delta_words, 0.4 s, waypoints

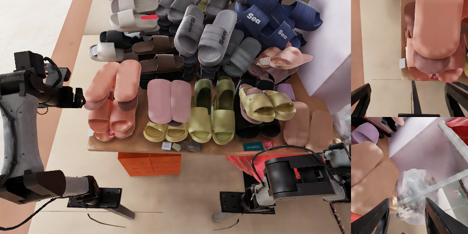R 604 697 280, 40 18 90, 61 -78 -12, 47. L -385 581 421, 0 89 45, 100 1 0, 98. Camera 881, -1 86 52, 100 1 0

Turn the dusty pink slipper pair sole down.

R left 11 down 128 near 8 tipnear 9 ccw 10 tipright 31 close 1
